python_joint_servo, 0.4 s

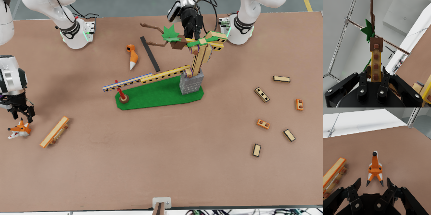R joints 13 25 -27 -126 140 169 -130, 562 -727 65, 60 -17 -78, -27 -96 0, 83. L joints -37 -14 -44 -151 95 98 -80, 340 162 386, 99 4 10, 11 -46 -88, 46. Camera 867 30 1046, -34 -1 -94, 2 100 -2
right.servo_j([0.226, 0.439, -0.473, -2.205, 2.446, 2.957, -2.264])
right.gripper.move(0.083)
left.servo_j([-0.639, -0.250, -0.761, -2.642, 1.657, 1.713, -1.400])
left.gripper.move(0.046)

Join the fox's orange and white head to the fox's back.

right.servo_j([0.189, 0.524, -0.440, -2.139, 2.416, 2.949, -2.200])
left.servo_j([-0.639, -0.249, -0.761, -2.640, 1.657, 1.713, -1.404])
